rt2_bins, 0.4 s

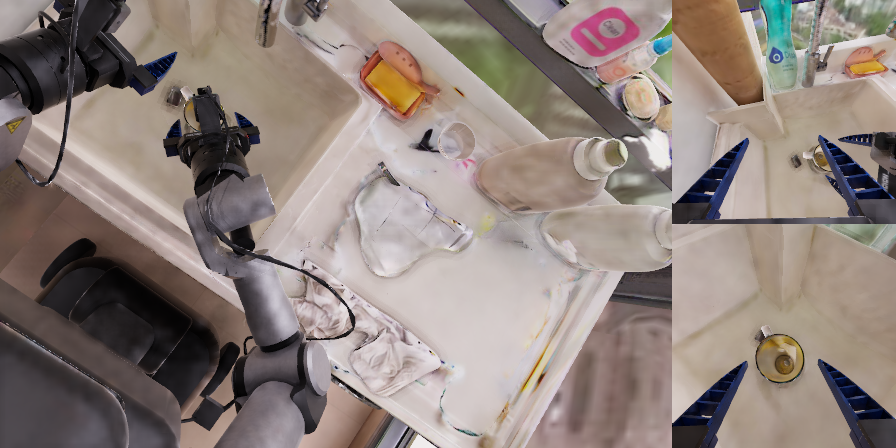R 419 99 -43, 45 50 -74, 74 -67 0, 102. L 441 230 110, 82 -9 -56, -14 -99 -4, 102. Camera 245 -72 848, 18 -16 -97, 58 -78 24

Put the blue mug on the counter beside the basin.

0 134 137 109 127 130 129 100 128 128 128 128 128 128 0
